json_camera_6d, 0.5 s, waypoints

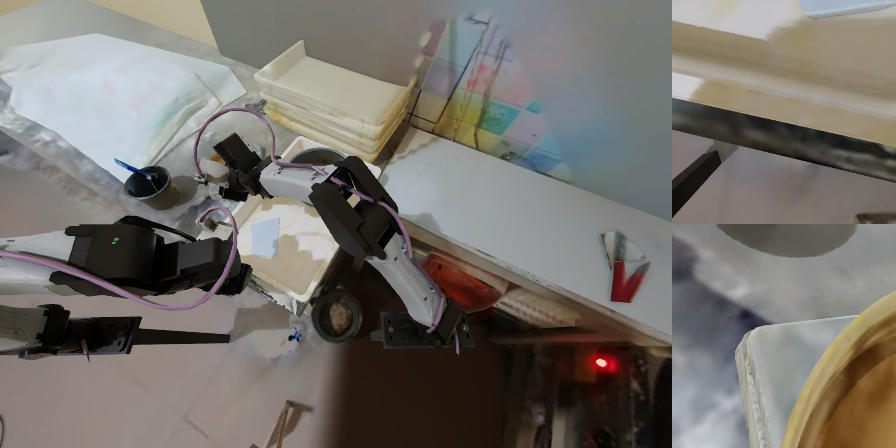R -317 -106 649, -75 3 66, 10 -98 16, 10. L -252 98 508, 0 14 99, 97 26 -4, 88. Camera 609, 1 -46 -89
{"right": {"position": [-0.317, -0.106, 0.649], "rotation": [-0.655, -0.184, -0.733, 0.099, -0.982, 0.158], "gripper": 0.010}, "left": {"position": [-0.252, 0.098, 0.508], "rotation": [0.260, -0.957, 0.130, 0.966, 0.257, -0.039], "gripper": 0.088}}

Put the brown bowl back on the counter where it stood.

{"right": {"position": [-0.311, -0.122, 0.608], "rotation": [-0.676, -0.219, -0.704, 0.122, -0.975, 0.185], "gripper": 0.000}, "left": {"position": [-0.252, 0.098, 0.508], "rotation": [0.261, -0.956, 0.131, 0.965, 0.258, -0.038], "gripper": 0.088}}
